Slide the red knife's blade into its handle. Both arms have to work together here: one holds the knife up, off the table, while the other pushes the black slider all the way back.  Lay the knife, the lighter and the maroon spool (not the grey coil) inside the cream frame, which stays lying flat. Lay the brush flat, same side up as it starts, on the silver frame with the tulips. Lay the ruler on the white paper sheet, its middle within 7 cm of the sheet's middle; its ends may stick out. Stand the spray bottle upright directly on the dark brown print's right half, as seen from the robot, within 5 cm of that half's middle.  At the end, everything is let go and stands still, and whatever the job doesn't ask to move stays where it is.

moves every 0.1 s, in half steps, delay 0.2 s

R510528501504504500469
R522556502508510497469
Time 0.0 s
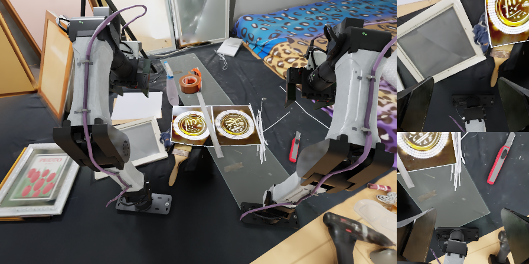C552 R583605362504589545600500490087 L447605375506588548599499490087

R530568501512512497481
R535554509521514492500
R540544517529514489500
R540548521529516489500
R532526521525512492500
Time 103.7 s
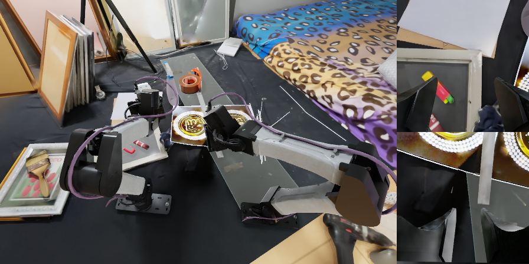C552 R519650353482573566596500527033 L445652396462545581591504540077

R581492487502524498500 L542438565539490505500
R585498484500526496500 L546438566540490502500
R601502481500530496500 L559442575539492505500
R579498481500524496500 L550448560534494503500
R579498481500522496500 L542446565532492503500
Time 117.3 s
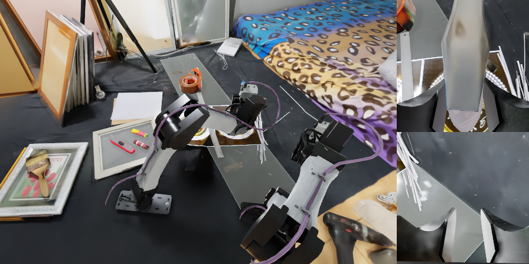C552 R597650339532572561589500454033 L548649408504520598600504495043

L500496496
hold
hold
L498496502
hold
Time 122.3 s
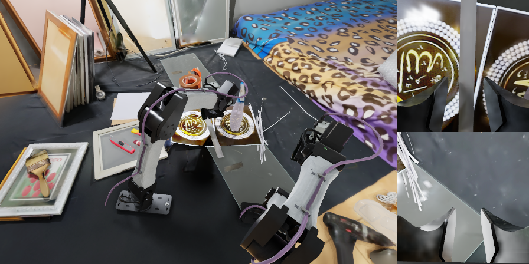C552 R597650339532572561589500454033 L513666407482571568597502524048

L502506520
L503502516
L505496512
L507494509
L505494510
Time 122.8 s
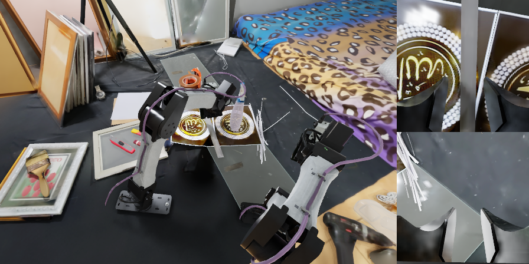C552 R597650339532572561589500454033 L512667409482570569597502523048

L505494510
L505494508
L502498504
hold
L500504498
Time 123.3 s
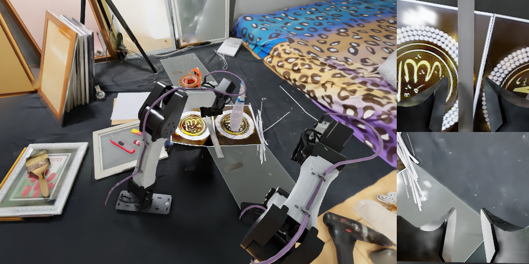C552 R597650339532572561589500454033 L513666411484571569598501522048

hold
hold
hold
hold
hold
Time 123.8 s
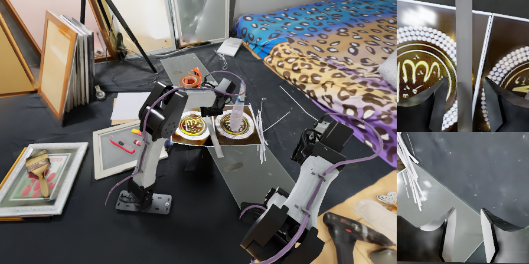C552 R597650339532572561589500454033 L513667411484571568598501521048

hold
L496500498
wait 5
L500516498500498500500
L500532498500496500500
L500538498
L500546500
L500544500
L500540500504496498500
L500530500504496498500
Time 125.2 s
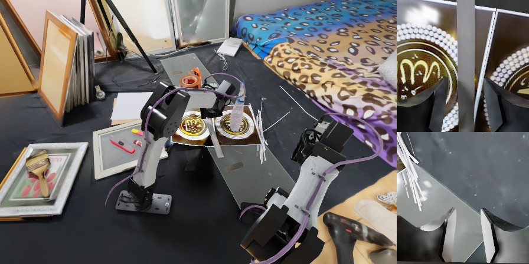C552 R597650339532572561589500454033 L513671410483572567598503521048

L502526500504496498500
L502526502504496498500
L500532500504496498500
L498536498
L498532498
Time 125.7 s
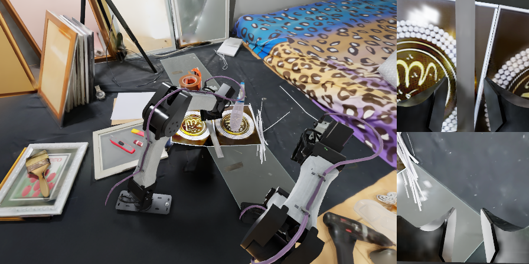C552 R597650339532572561589500454033 L513674411483572567598502522048

L500524500
L500516500
L500514498
L498514498
L498512498
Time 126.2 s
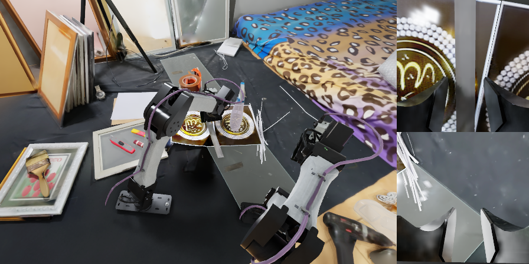C552 R597650339532572561589500454033 L513676411483572567598502522048

L498510498
L497510494
L497510494
L497510492
L497510492
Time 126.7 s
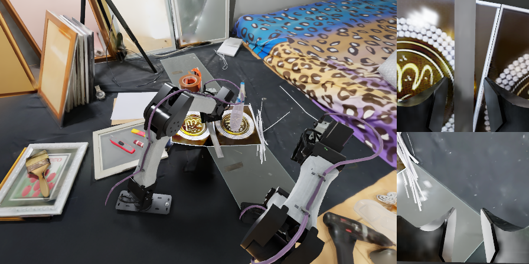C552 R597650339532572561589500454033 L513677411483570569597500524048

L497510492
L497510492
L497508492
L497504492496500502460
L497500492496500502460
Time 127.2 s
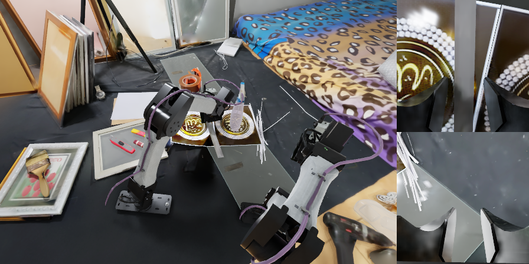C552 R597650339532572561589500454033 L513677411483570569597500524048

L497500492494502501468
L497500494494502501474
L499500494496502500474
L501498494496502500474
L501498494
